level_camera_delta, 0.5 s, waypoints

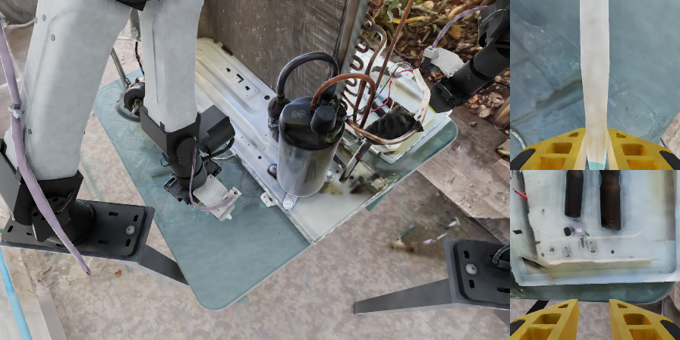R 384 589 455, -17 97 15, 81 5 58, 19. L -160 618 253, -2 100 -3, -62 -3 -78, 12. Camera 722, -6 89 45, 100 7 0

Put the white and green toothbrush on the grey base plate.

R513481508504505498501 L499491572502502496493
